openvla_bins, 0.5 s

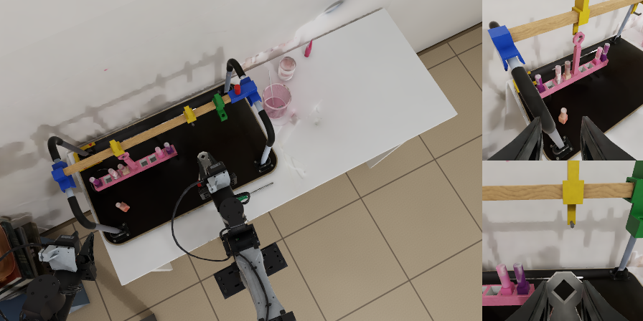R -96 -1 1072, -45 -85 27, 89 -43 13, 29. L -368 179 937, 7 -74 67, 100 8 -2, 33. Camera 1249, 0 -26 -97

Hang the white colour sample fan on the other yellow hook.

119 96 132 129 128 129 59 128 128 128 128 128 128 89
